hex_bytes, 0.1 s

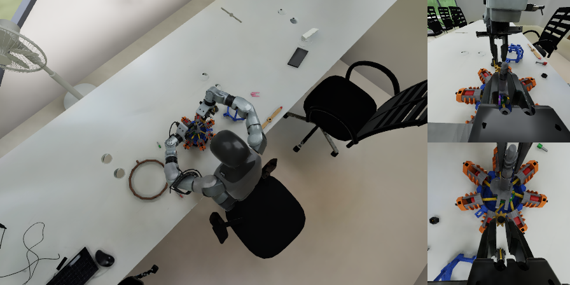R -62 1116 501, -28 87 -41, -83 -1 56, 13. L -112 1090 440, 68 25 69, 71 0 -70, 13. Camera 1235, -1 95 30, 100 1 0

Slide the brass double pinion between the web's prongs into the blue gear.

802806809800800800FFF800800800800800800FFF
